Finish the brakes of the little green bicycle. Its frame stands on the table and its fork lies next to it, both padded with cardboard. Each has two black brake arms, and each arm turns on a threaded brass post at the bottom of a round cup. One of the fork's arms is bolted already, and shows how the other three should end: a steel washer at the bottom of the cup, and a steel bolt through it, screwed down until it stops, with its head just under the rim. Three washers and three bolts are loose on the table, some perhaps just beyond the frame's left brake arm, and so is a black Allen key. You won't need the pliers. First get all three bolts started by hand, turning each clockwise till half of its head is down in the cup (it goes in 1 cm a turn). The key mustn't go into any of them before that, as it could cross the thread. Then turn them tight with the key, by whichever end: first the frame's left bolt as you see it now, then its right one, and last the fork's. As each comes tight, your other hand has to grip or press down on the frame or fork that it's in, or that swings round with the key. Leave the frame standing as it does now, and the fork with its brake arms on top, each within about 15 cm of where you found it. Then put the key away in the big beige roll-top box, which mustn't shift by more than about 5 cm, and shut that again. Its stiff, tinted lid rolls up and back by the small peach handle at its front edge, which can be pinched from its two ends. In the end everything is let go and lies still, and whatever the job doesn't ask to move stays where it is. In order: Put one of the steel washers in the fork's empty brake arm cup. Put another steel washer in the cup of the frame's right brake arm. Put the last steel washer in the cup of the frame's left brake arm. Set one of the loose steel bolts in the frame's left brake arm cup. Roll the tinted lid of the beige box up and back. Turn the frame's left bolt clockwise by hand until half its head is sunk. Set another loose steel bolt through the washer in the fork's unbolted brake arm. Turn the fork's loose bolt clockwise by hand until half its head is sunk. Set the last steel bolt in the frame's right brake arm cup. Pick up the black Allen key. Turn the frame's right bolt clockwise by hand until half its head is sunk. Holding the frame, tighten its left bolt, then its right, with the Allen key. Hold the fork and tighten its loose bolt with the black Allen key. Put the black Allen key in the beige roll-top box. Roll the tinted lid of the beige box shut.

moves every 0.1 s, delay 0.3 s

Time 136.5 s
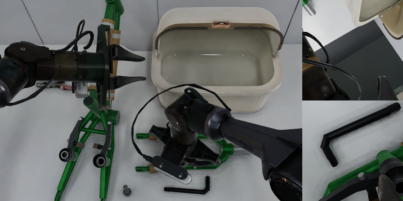C557 R507694332500600500412500548023 L487635359587543524501450587033

R500500500500500500495
R500500500500500500495
R500499500500500500508
hold
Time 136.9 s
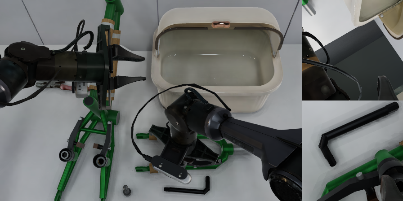C557 R506694333499600501412499548020 L487635359587543524501450587033

hold
hold
hold
hold
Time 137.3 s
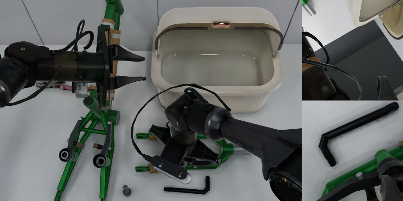C557 R506694333499600501412499548020 L487635359587543524501450587033

hold
R500500500499522500500
R500500500499545501500
R500501500499562501500
R500501500499568501500
R500501500499569501500
R501501500499569501500
R501501499499570501500
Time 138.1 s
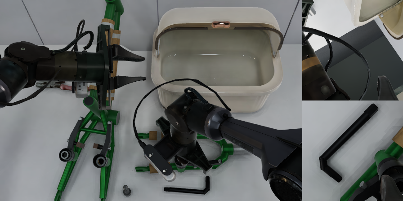C557 R506694333499600500443499582020 L487635359587543524501450587033

R501501500499569500500
R501501499499569500500
R502501499499569500500
R501501499499569500500
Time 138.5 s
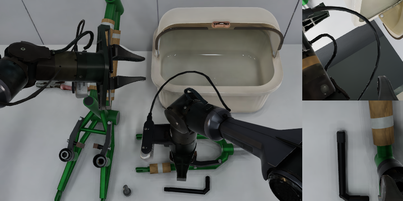C557 R506695333499600500518500598020 L487635359587543524501450587033

R501501499499568500500
R501501499499568500500
R500501499499568500500
R500501498499569500500
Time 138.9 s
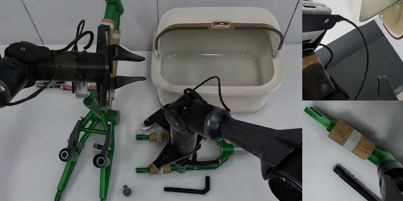C557 R507695333499600500587501548020 L487635359587543524501450587033

R499501498499569501500
R499501498499569501500
R498501498499569501500
R498501499499569501500
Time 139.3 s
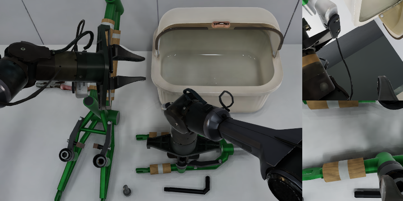C557 R507695333499600500598501483020 L487635359587543524501450587033

R497501499499569501500
R497500499499546501500
R497500500500524501500
R497500500500507501517
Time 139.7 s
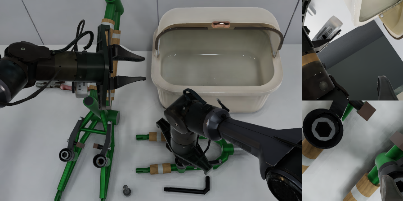C557 R508696333500600500558500418020 L487635359587543524501450587033

R496500500500503501517
R496500500500501501509
R497500500
R497500499
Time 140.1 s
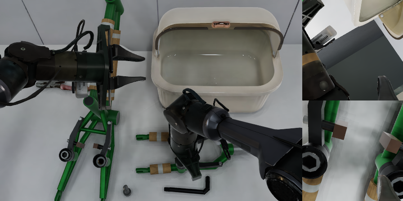C557 R508696333500600500531500405031 L487635359587543524501450587033

R498500499
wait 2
R499491500
R499482500
R500483499500477500500
R501487498501453499500
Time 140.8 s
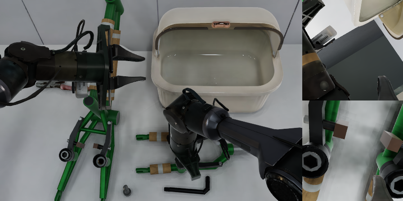C557 R507695333500600500531500405036 L487635359587543524501450587033

R500491498501434499500
R500494498501428499500
R501494498501427499500
R502494499501426499500
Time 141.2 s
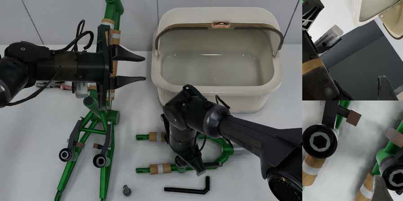C557 R507693333499600500556500417036 L487635359587543524501450587033

R502495499501450499500
R502495499501473499500
R502495499501491500500
R502495499501497500500
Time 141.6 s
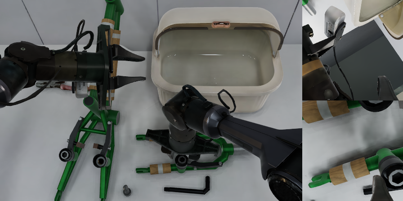C557 R507692333499600499598500481036 L487635359587543524501450587033

R502496499
R502496499
R502497499
R501498500
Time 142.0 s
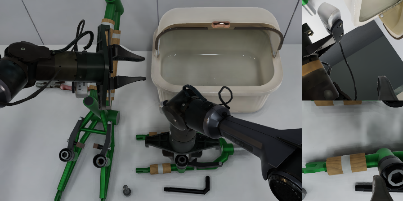C557 R507692333499600499600500494036 L487635359587543524501450587033

hold
hold
hold
R498498500507499497500
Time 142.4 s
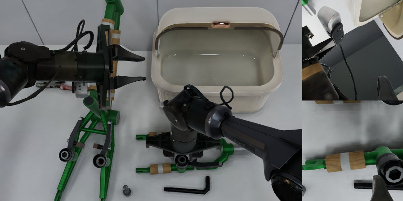C557 R507691332499600500600501496036 L487635359587543524501450587033

R496497500514499495500
R491495501519498495500
R487495502522498497500
R483495501522496499500
R479495499522494501500
R474497494520491503500
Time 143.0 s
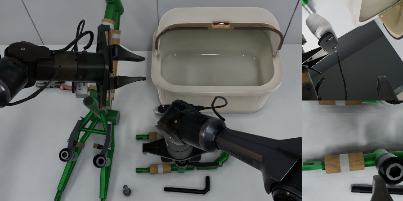C557 R506690332506599514600494500036 L487635359587543524501450587033

R471498490519489504500
R467502484517487506500
R465504479515486507500
R474503485509490506500
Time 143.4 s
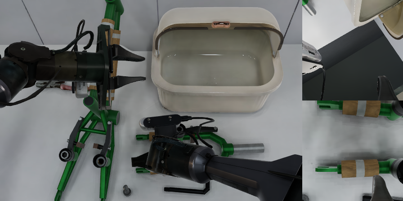C557 R500689330504593537599492508036 L487635359587543524501450587033

R476506482506490505500
R478509478505489504500
R479512475504488504500
R482514475502489504500
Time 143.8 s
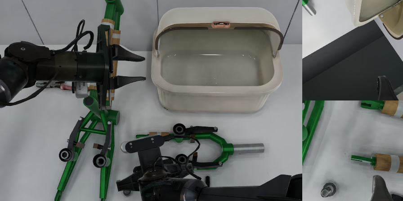C557 R488690324491585551597496524036 L487635359587543524501450587033

R486514479501491503500
R491514483500494501500
R494513486499496500500
R496512488499497500500
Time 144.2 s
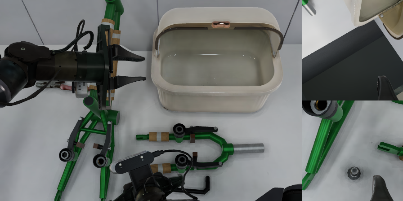C557 R482692316480582553593499537036 L487635359587543524501450587033

R497511490499497500500
R497510491499497500500
R497510492
R497510492499498500500
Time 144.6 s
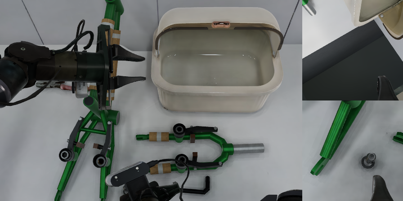C557 R480694312476582552591500542036 L487635359587543524501450587033

R498510492499498500500
R499509494
R500508497
R501507498
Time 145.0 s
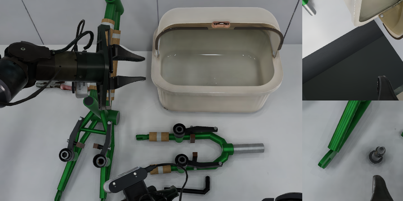C557 R478695310474582551589501545036 L487635359587543524501450587033

R502507499
R502507499
R502507499
R501506499
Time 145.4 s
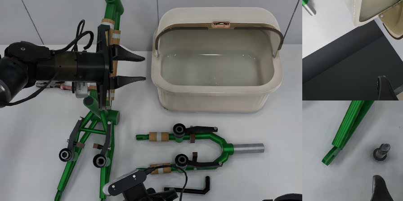C557 R478695309473582551589501546036 L487635359587543524501450587033

R501504500
hold
hold
hold
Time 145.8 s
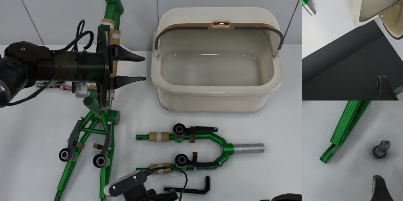C557 R478697308474582550589501546036 L487635359587543524501450587033

R493505508
R488508515
R484509519
R489505516
R491504514
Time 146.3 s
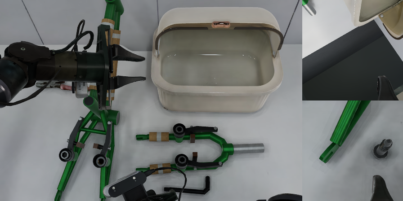C557 R477699309474583550589501546036 L487635359587543524501450587033

R492504513
R492504512
R493504511
R495502509
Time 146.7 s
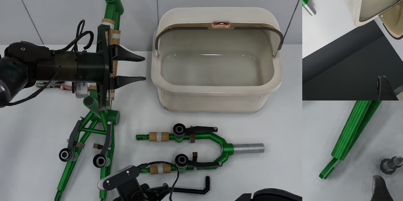C557 R474702313474582550589500546036 L487635359587543524501450587033

R496502508
R496503508
R496504508
R496503508
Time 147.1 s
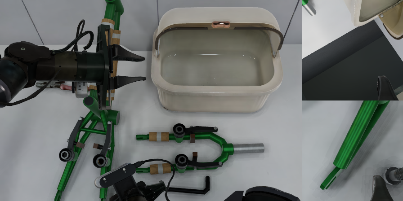C557 R472704315474583550589500547036 L487635359587543524501450587033

R497500507
R497498506
R498497506
R498497505
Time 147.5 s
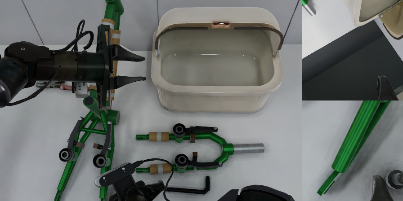C557 R472706316474583549589500546036 L487635359587543524501450587033

R498497505501501501464
R498497505501501501464
R498497504501501501479
R499498503501501500489
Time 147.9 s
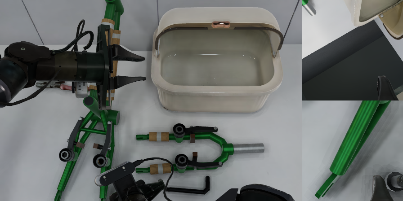C557 R472706317474583550589500546029 L487635359587543524501450587033

R500498502501500500489
R500498502501500500489
R501499501
hold
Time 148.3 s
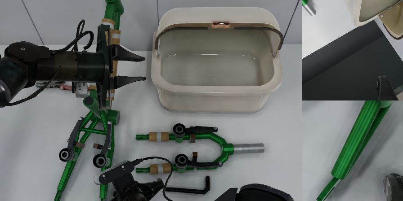C557 R471706317474583550589501546011 L487635359587543524501450587033

hold
hold
hold
hold
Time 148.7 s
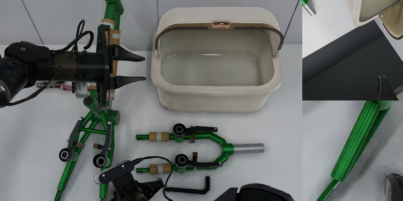C557 R471706318474582550589500546012 L487635359587543524501450587033

R507481494499502500490 L505482489506502500500
R513462489499503501490 L510464477512504499500
R517453494495509504490 L512451467517505499500
R517454501492514508490 L514447460519506499500
R518458506489516510490 L512449458519506499500
R521461509488517511490 L510451457519505498500
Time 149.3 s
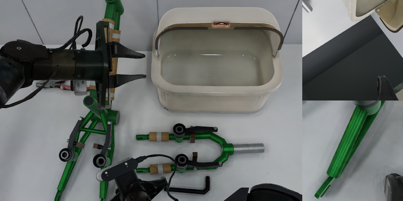C557 R474699317475582551591501542012 L488628356587541526501444583033

R520461507487516512490 L508454455519505498500
R518460505487515513490 L506455454519505498500
R515459501486514515490 L504457453519505497500
R513457499486513516490 L502458452519504496500
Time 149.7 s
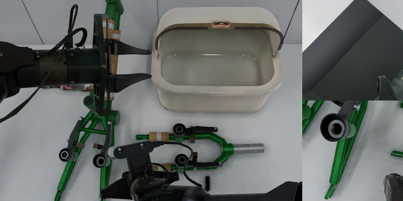C557 R479684319474584547596516524012 L491610342590533528506427569033

R510455497487511518490 L500460450519504496500
R507452496488509520490 L498461449519504496500
R505449496489508521490 L495463448519504496500
R504448495490507522490 L493465447519504495500
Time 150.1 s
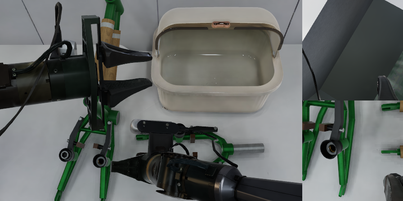C557 R486669320468586539594535501012 L492593324593522529506413548033

R503451494491505520490 L492471452517503495500
R501454494493504519490 L491476457515503496500
R500458494495503518490 L491480463513502496500
R500455494496502518490 L495488476508501497500
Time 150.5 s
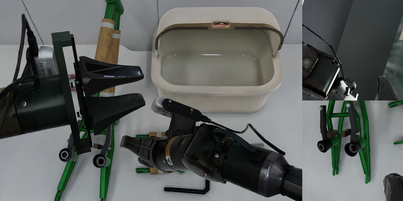C557 R489653319452581533583554487012 L490580307596510528502404528033

R500452494497502519490 L498496489504501499500
R501455495498501518490 L499501498
R501453495499501518490 L500503500
R502452494499501519490 L500503499
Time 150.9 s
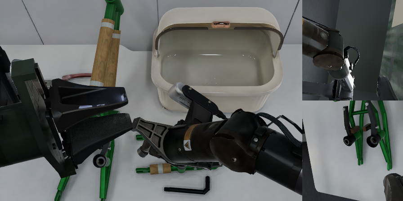C557 R490640317440574530572567480012 L488574298596504526499402518033

R502452494499501518490 L500503499
R503451493500501519490 L500502499
R504450493501501519490
R505448493502500519490
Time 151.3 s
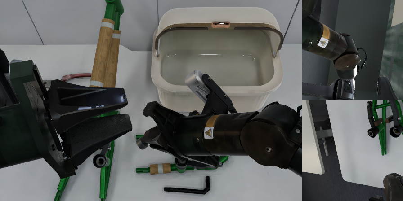C557 R491627315428562530558578477012 L488574298596504526499402517033

R506449492503500519490
R507449491503500518490
R508448491503500519490
R506462494503500514490
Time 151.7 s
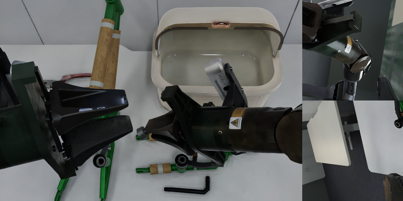C557 R493614313419550530545586477012 L488575298597504526500402517033

R507461493504500514490
R509458492504501514490
R510455490504501516490
R508462492504501513490
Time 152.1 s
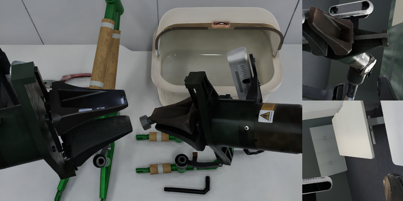C557 R495602310412536531530593479012 L488575298597504526500402517033

R508466493504500512490
R508469495504501511490
R508470495504501510490
R507474495503501509490
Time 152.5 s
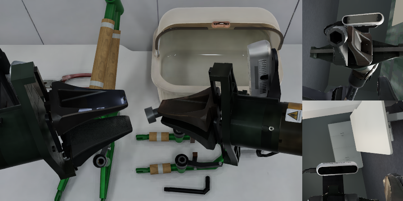C557 R498591307408523531518597481012 L488575298597504526500402517033

R506477496503501508490
R506479497503501507490
R505481498503501507490
R505481498503501506490
